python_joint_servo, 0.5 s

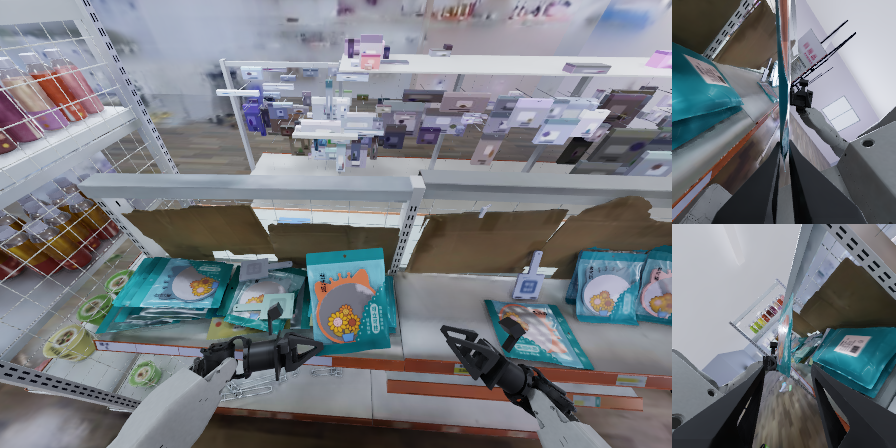R joints 36 -24 -8 119 -64 -26 53, 343 -189 198, 50 83 25, 66 -18 -73, 55. L joints -22 45 -12 -118 66 33 44, 334 99 162, 16 -99 -4, -61 -13 78, 10. Torso joints -137. Base. Camera 155 59 723, 71 0 -70, 0 -100 0
right.servo_j([0.627, -0.427, -0.148, 2.075, -1.124, -0.456, 0.931])
right.gripper.move(0.055)
left.servo_j([-0.390, 0.780, -0.213, -2.068, 1.160, 0.573, 0.767])
left.gripper.move(0.010)
torso.move(-0.137)
base.move(0.000, 0.000, 0.000)

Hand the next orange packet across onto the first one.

right.servo_j([0.556, -0.463, -0.078, 2.045, -1.117, -0.470, 1.013])
right.gripper.move(0.056)
left.servo_j([-0.196, 0.803, -0.388, -2.047, 1.052, 0.599, 0.845])
left.gripper.move(0.000)
